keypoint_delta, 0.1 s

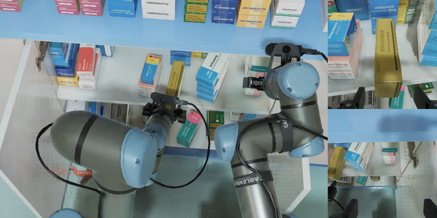R 278 1048 631, 4 87 50, 100 0 -10, 87. L 16 1387 753, 17 67 72, 97 0 -23, 68. Camera 1839, 0 88 47, 100 0 0

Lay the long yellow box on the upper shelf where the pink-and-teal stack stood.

L500499505495499501504499499
